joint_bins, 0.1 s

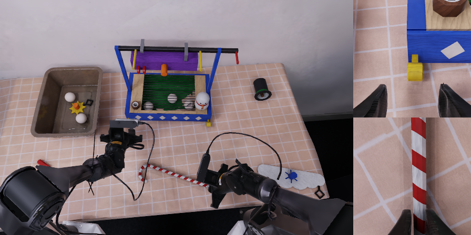R joints 38 72 -17 11 29 -38, 119 -178 25, 6 17 -98, 92 -40 -1, 9. L joints -41 103 -37 -58 -31 28, 353 122 55, 77 -7 -64, -9 -100 0, 42. Camera 4 -29 856, 43 -5 -90, -8 -100 2

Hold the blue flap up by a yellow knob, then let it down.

140 122 123 121 137 153 0 128 128 128 128 128 128 107
